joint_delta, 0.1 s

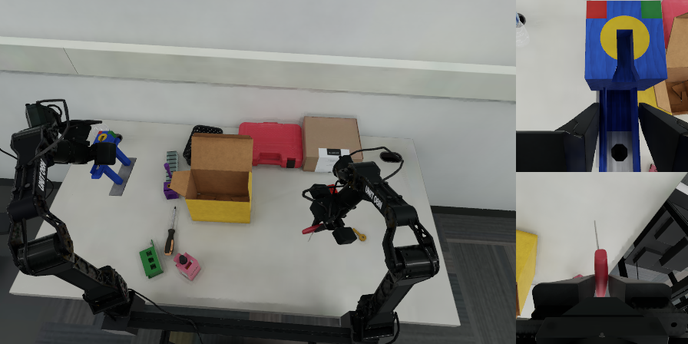R joints 13 101 71 -70 -29 -105, 250 -197 278, -26 43 -86, -90 -42 5, 14. L joints 27 91 82 -57 23 22, 355 441 393, 53 -19 -83, -5 -98 20, 30. Camera -138 -41 1136, 55 3 -84, 9 -100 2

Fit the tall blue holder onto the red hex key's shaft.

R500500500500500500486 L445479483501493485470
